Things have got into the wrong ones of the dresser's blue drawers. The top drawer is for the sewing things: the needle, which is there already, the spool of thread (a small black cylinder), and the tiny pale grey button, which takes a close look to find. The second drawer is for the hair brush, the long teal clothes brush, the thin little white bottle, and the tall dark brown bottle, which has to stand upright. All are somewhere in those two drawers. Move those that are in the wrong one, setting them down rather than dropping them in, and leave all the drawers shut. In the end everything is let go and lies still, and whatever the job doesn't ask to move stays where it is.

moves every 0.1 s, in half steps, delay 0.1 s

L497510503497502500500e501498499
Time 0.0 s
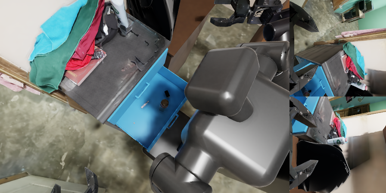C574 R575658402407525526528502596103e649664303 L439659229459558571587501549104e526670176

L488534508490504501500e507494493
L481572515479510501500e513486485
L483606526472516502500e521480478
L493636539469522501500e527474476
L513658550470526500500e529470473
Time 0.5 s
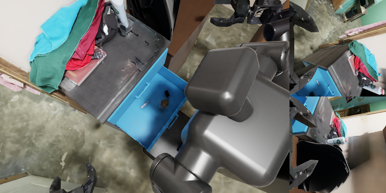C574 R575658402407525526528502596103e649664303 L434674233462567564590512541104e529667173

L543670561475530499500e532464470
L575674567482534498500e535462470
L602664567489534497500e535462473
L619646559495528494500e532462476
L624618549499524493500e528466480
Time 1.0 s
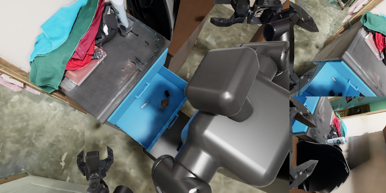C574 R575658402407525526528502596103e649664303 L444710248473575560596522516104e536660168

L609586536500518492500e522472485
L574552519500512494500e513482491
L534522507500506497500e504492496
L509508498
hold
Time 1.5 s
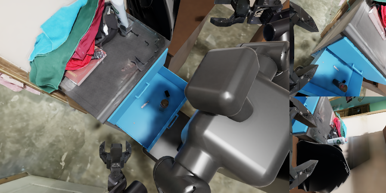C574 R575658402407525526528502596103e649664303 L465728256484575564598519502104e541655165

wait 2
L501506501e499502501
L505520506499500496500e495512507
L511538517499500493500e492524515
L516556529499500490500e489536524
L524572541500502489500e484546533
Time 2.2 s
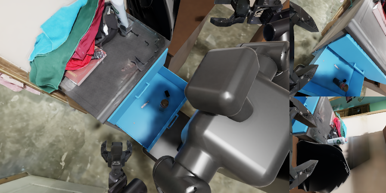C574 R575658402407525526528502596103e649664303 L466734258487577563599515502104e539658167

L535586552499504487500e480552540
L545594567496508484500e472558550
L557598580496514484500e465562557
L567600591495520486500e459562565
L575600594491524487500e454560572
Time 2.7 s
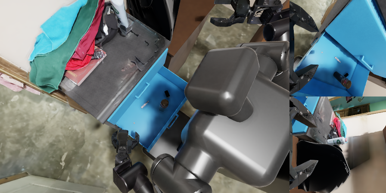C574 R575658402407525526528502596103e649664303 L479758272502580560600502494104e533670178

L578596594489530491500e449556577
L577590587487534495500e444548581
L570586574483538499500e440542582
L557580559480542505500e438534584
L535574544478544512500e438526584
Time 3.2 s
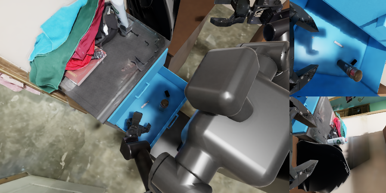C574 R575658402407525526528502596103e649664303 L499783289522587544594494466104e521682196

L513570526478542517500e438516581
L490562512476542522500e442510575
L466554499478540526500e445502570
L446542495479536527500e448498561
L434532487479532527500e454494556
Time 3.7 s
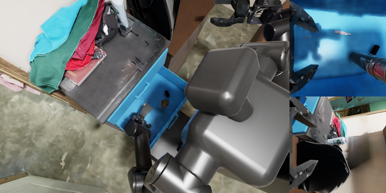C574 R575658402407525526528502596103e649664303 L501799291519596518578496437104e508686213

L428522490482526525500e460492548
L432514491486522521500e467492538
L445506493489516518500e476492527
L466502499494508511500e485496516
L487500504e494498508
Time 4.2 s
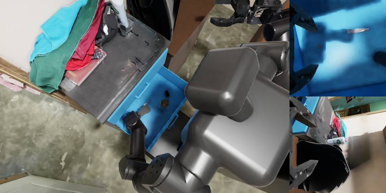C574 R575658402407525526528502596103e649664303 L485806286501600500562500422104e499684223

L496498504
hold
hold
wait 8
L500502500500500500460
L499504501500500500460
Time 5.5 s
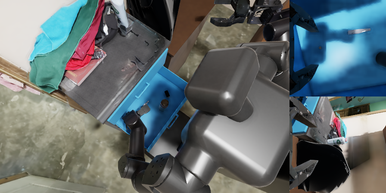C574 R575658402407525526528502596103e649664303 L484805287499600500562500421101e498684224

L499506499500500500460
L497506497500500500460
L500506497500500500462
L499508499500500500472
L501508499499500499485
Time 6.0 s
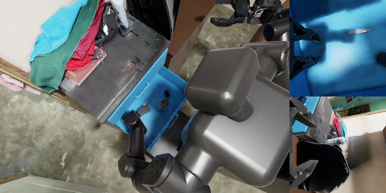C574 R575658402407525526528502596103e649664303 L484806287499600500561501421038e498684225

L500506497499500499495
L500506500
L499506499
L499506499
L500506497
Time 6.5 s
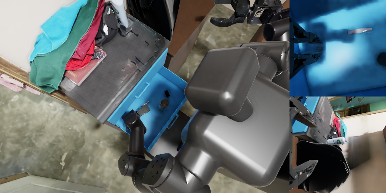C574 R575658402407525526528502596103e649664303 L484808287499600500561500421029e499684227

L500506497
L500506497
L499506499
L500506497
L501506499
